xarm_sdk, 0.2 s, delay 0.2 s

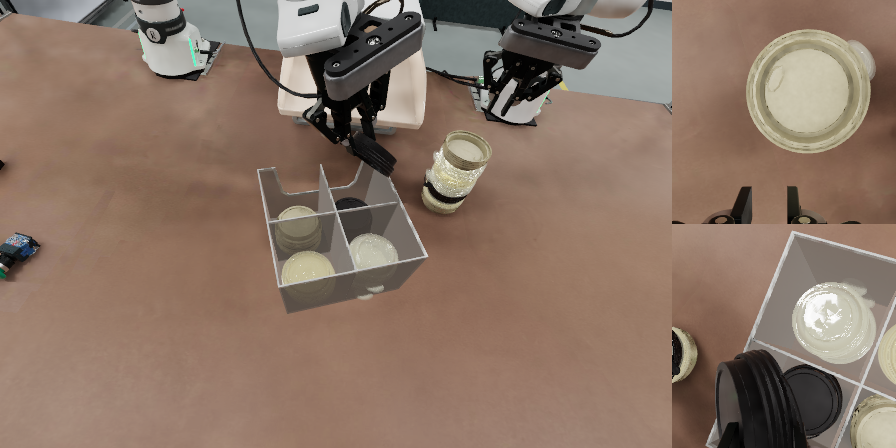R 535 36 245, 0 35 -94, 67 -69 -26, 35. L 359 300 227, -2 -1 -100, -25 -97 1, 24. Camera 932 5 567, -59 2 -81, -9 99 9
right.set_servo_cartesian([534.9, 36.3, 244.8, -164.3, -13.7, 40.6])
right.set_gripper_position(333)
left.set_servo_cartesian([358.9, 299.8, 226.6, 179.1, 1.1, -14.4])
left.set_gripper_position(232)

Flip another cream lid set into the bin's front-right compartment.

right.set_servo_cartesian([528.1, 14.3, 239.4, -160.9, 0.2, 19.5])
right.set_gripper_position(0)
left.set_servo_cartesian([365.5, 300.0, 228.2, 180.0, -0.2, -13.8])
left.set_gripper_position(231)
